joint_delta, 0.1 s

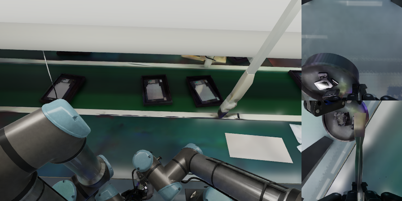R joints 133 -106 146 -125 -108 104, 152 -91 55, 15 -28 -95, 87 50 -1, 9. L joints -45 -89 158 -134 -65 -141, 77 36 -38, 57 -2 -82, -1 100 -3, 6. Camera -84 -26 935, 62 0 -78, 2 -100 2

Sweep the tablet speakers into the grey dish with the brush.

R436473524482496434491 L467469482561486467494
